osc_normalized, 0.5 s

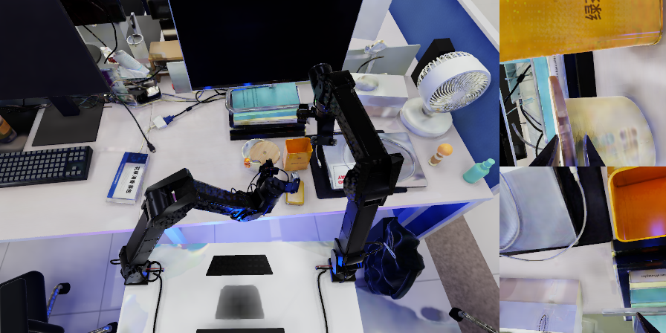R 408 -276 191, 29 -19 -94, 21 97 -13, 88. L 329 -102 77, 95 -16 -27, -26 8 -96, 16. Camera -180 -46 914, 51 1 -86, -1 -100 -2

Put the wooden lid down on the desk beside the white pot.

[0.000, 0.000, 0.000, 0.000, 0.000, 0.000, -1.00, -0.008, -0.002, 0.090, 0.005, 0.002, 0.002, 1.00]
